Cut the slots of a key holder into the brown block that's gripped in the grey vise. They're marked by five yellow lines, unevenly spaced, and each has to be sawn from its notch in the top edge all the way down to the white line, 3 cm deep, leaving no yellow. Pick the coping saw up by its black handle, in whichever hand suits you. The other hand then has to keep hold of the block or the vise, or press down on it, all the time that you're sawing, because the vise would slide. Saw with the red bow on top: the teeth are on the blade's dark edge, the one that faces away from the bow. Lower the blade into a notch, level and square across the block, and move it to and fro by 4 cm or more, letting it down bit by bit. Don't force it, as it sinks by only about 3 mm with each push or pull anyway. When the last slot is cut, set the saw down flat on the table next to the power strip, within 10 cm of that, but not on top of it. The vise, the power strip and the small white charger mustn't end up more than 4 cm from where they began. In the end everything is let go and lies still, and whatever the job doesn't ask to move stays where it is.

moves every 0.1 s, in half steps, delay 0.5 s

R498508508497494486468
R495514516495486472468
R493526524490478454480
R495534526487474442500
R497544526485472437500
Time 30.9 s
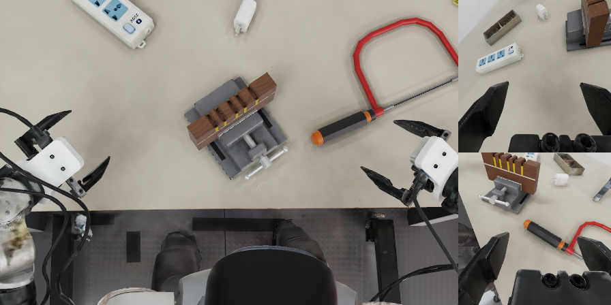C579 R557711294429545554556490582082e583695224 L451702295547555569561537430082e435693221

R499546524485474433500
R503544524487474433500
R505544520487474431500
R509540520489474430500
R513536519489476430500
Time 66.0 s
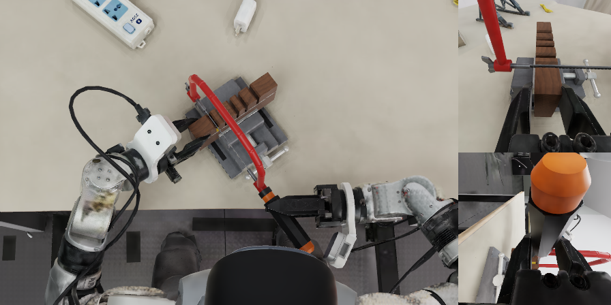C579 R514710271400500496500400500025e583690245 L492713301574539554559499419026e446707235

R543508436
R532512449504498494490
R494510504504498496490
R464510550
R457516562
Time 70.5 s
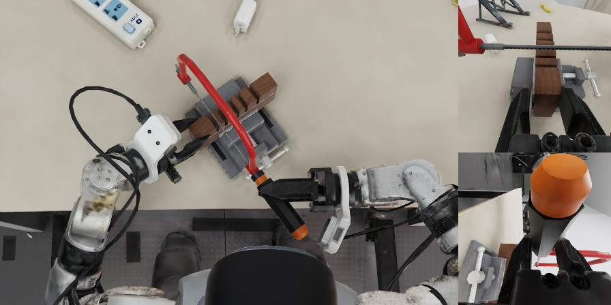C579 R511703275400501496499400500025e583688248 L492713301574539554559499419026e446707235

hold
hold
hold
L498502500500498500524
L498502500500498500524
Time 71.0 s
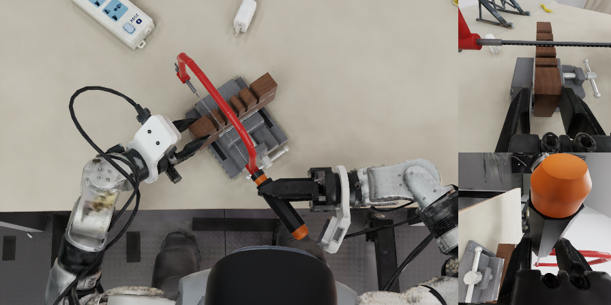C579 R511702275400500496500400500025e582689247 L492713301574539554559499419026e446707235

L500498502500500500520
L500486508506500502500
L498488506
L498494502
L498494502
L479486487
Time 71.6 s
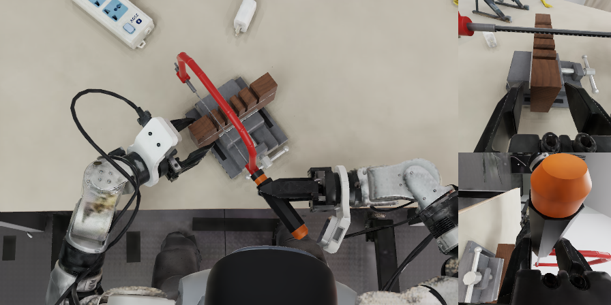C579 R511702275400500496500400500025e582689247 L492715300574541553560496420047e446707234

L461478474
L434462457502500504500
L416446454506498508500
R482502503510496492490 L402438454509498512500
R464504506519492481490 L398434460511498514500
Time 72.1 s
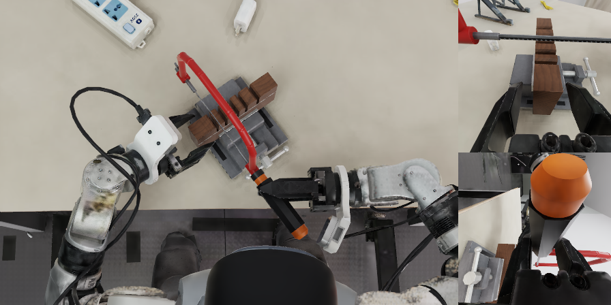C579 R511702275400500496500400500025e582689248 L491713301573541554560498420049e446706234

R442508509533488469490 L394432463513496517500
R430514509540488460490 L390434465513492517500
R427522513544490454490 L390436463513492517500
R429528515542492452490 L390436463511494518500
R437536519540498448490 L407448468509494516500
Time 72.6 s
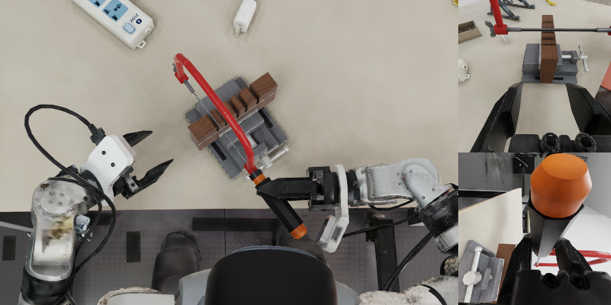C579 R510703276400503495497400497025e581689249 L474705291570545556561503421049e440699224

R445544522538502446490 L421458475507494514500e489456474
R451550526538506444490 L453476486504494508500e493462476
R453550526538506444490 L478486493
R463552532540510442490 L492490500
R467552533540512444490 L494494500
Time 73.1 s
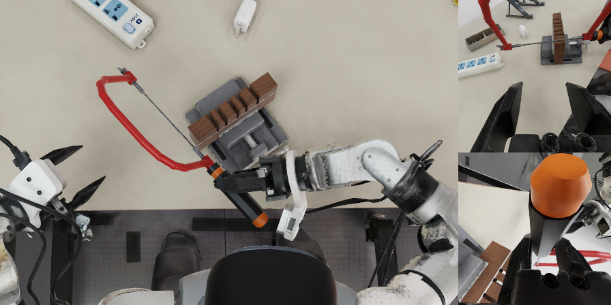C579 R495706279407536492469411466025e573688260 L453692283563549561562517423049e436691216

R476552539540518444490 L494498500e497478488
R478548541542518444490 L494498500e497474486
R484544543544520444490 L496498500
R490542546546522446490 L498494502
R498532544538520456490
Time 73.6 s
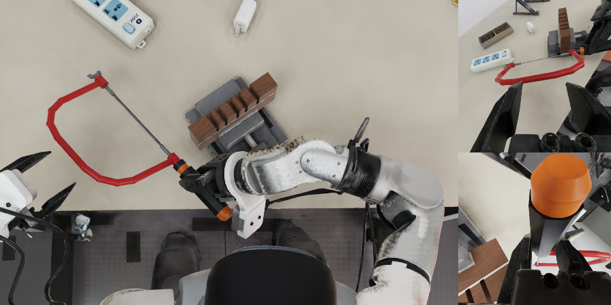C579 R483716282429570507438443446025e559686271 L446689280559551563562522424049e434685213

R504522544535518466490
R503508530523510481490 Le498484492
R503500522516506491490 Le498484492
R503494516510502498490
R501492514508500500490
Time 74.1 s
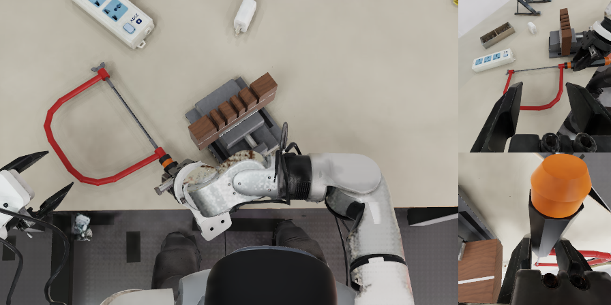C579 R477727287463586534418487444025e541685274 L445688280559550564562522425049e434683212

R499490512508500500490
R499490512508500500490
R500494510506500500490
R500496506
hold
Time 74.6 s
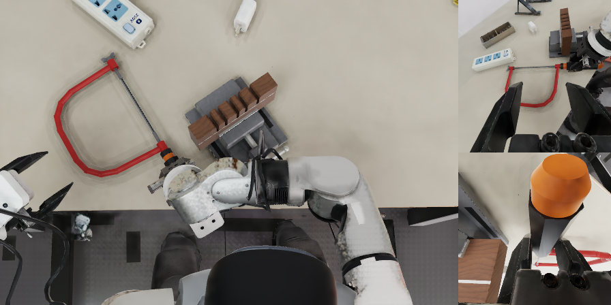C579 R478729290475587543415501448025e535684274 L445688280558550564563522425049e434681211

hold
hold
hold
R498510500
R496520500502502500490
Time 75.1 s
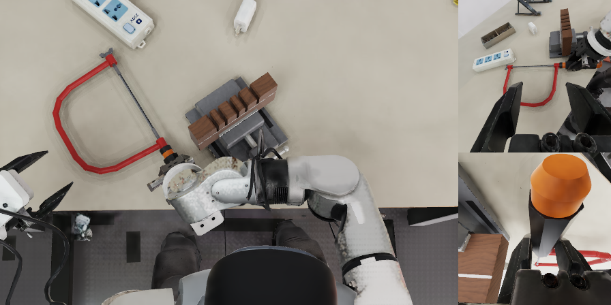C579 R478728291475585545415503447025e535684274 L445688280558550564563522425049e434681211

R498530500
R498536496
R500530498
R500524496
R500514498
R500510496
R500506494
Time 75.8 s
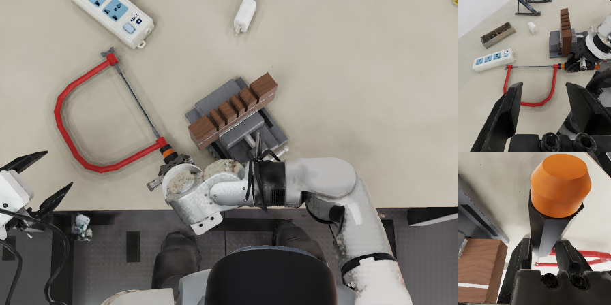C579 R478731292475585547414504448025e534685273 L445688280558550564563522425049e434681211

R500506494
R500506494
R500506494
R500504494
R500504496
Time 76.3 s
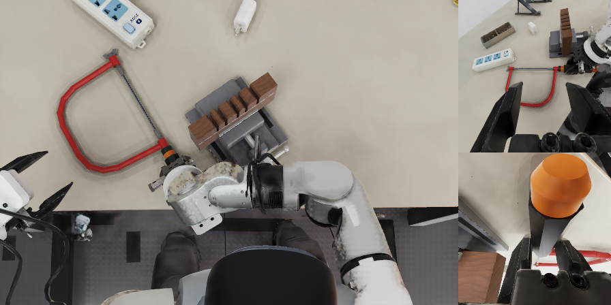C579 R478734292475584548414504449025e534687272 L445688280558550564563522425049e434681211

R500504496
R500504496
R502502498
hold
hold
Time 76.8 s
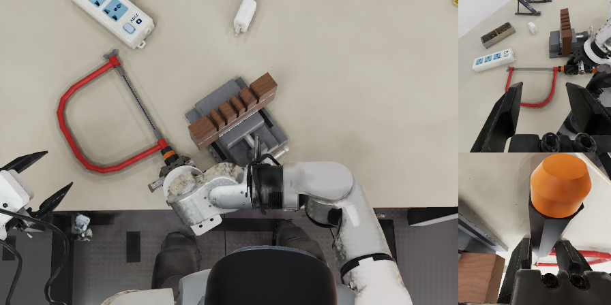C579 R477734292475584548414503449025e534687272 L445688280558550564563522425049e434681211

R502502500500500500520
R502502500500500500520
R500500500500500502517
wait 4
R504476494
R507450488
R517412487
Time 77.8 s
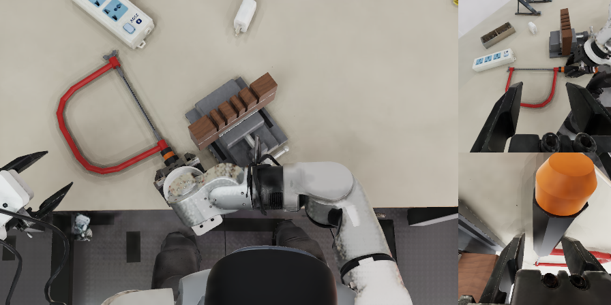C579 R478734292475584548414504449043e534687272 L445688280558550564563522425049e434681211

R522386493
R550392494
R574408489e573440519
R571434485e573442513
R559452485
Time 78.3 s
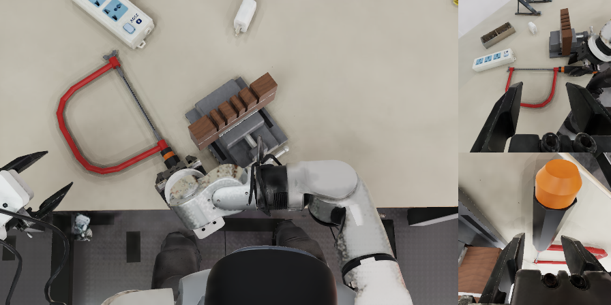C579 R479730290475584547415504448043e536685273 L445688280558550564563522425049e434681211

R531478487
R512484497
R498490502
R500492506
R500492508
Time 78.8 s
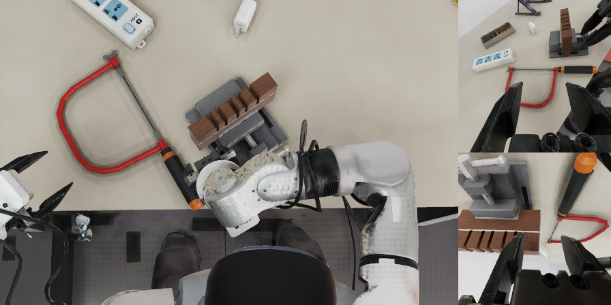C579 R492712289475584548414504449043e548675277 L445688280558550564563522425049e434681211

R500492506
R500492506
R500494506
R500496504
hold
hold
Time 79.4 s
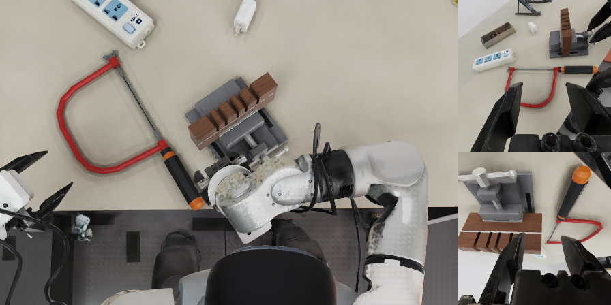C579 R495711287474585547415503447043e552674277 L445688280558550564563522425049e434681211

hold
hold
hold
hold
hold
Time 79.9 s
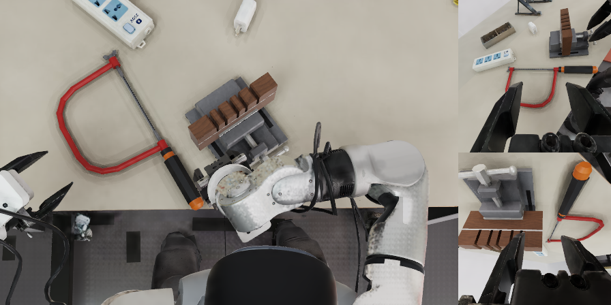C579 R494710288474584547415503448043e552674277 L445688280558550564563522425049e434681211

hold
hold
hold
hold
hold
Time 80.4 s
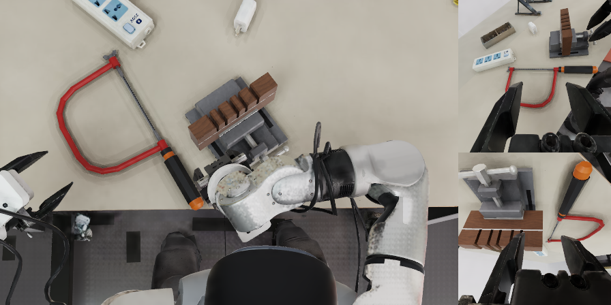C579 R494710288474584547415503448043e552673277 L445688280558550564563522425049e434681211

hold
hold
hold
hold
hold
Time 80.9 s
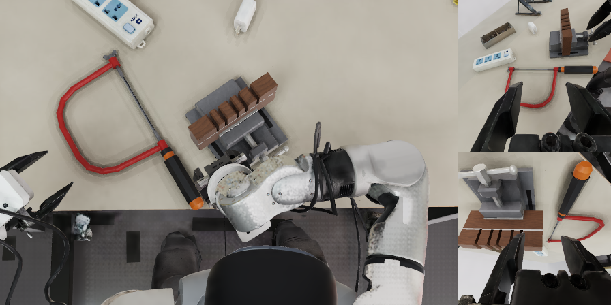C579 R494710288474584547415503448043e552673277 L445688280558550564563522425049e434681211

done
